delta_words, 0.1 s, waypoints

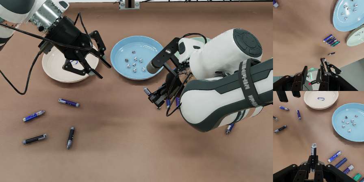R 57 731 466, -46 86 20, 59 13 80, 12. L -88 663 510, 69 65 -32, 60 -26 76, 36. Camera 854, 1 83 55, 100 -1 0

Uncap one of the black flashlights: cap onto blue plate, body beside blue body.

R left 33 down 5 away 5 tipaway 10 ccw 11 tipleft 3 close 12 L right 30 down 17 near 3 tipaway 10 cw 10 tipright 8 open 1
